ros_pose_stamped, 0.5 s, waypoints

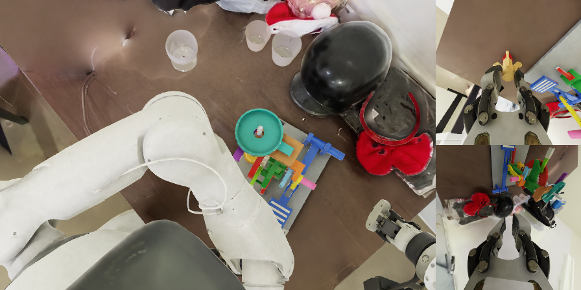R 436 -186 302, 13 61 -78, -37 76 53, 13. L 225 -89 74, -1 2 -100, 73 68 1, 24. Camera 203 -3 1264, 13 12 -98, 69 -72 0
right_pose: {position: {x: 0.4364, y: -0.1856, z: 0.3019}, orientation: {x: -0.159, y: 0.931, z: 0.305, w: 0.123}}
right_gripper: {position: 0.0131}
left_pose: {position: {x: 0.2246, y: -0.0891, z: 0.0743}, orientation: {x: -0.399, y: -0.917, z: -0.008, w: 0.010}}
left_gripper: {position: 0.0241}

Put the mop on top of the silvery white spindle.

right_pose: {position: {x: 0.4365, y: -0.1859, z: 0.3017}, orientation: {x: -0.160, y: 0.931, z: 0.305, w: 0.124}}
right_gripper: {position: 0.0129}
left_pose: {position: {x: 0.2227, y: -0.0899, z: 0.0811}, orientation: {x: -0.395, y: -0.919, z: -0.004, w: 0.009}}
left_gripper: {position: 0.0000}
